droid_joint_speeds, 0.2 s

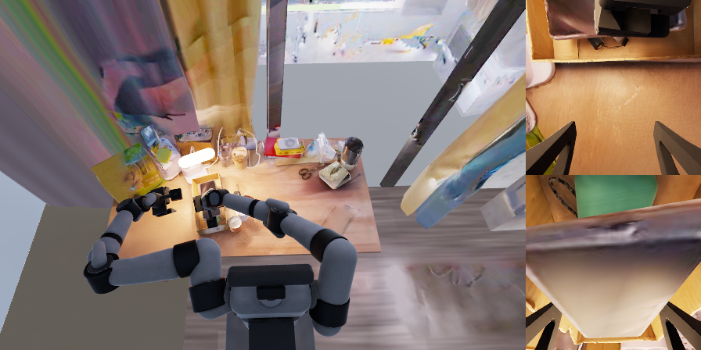R joints -40 -30 -71 -37 -88 -24 -54, 460 245 81, 42 7 -91, -18 98 -1, 79. L joints -15 90 -28 -103 16 -9 -47, 419 384 163, 28 -37 -88, -96 -17 -23, 62. Camera -153 10 1344, 51 0 -86, -3 -100 -2

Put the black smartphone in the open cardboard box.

[0.10, -0.01, 0.01, 0.05, -0.12, 0.01, 0.03, 0.33, 0.00, 0.00, 0.00, 0.00, 0.00, 0.00, 0.00, 0.30]
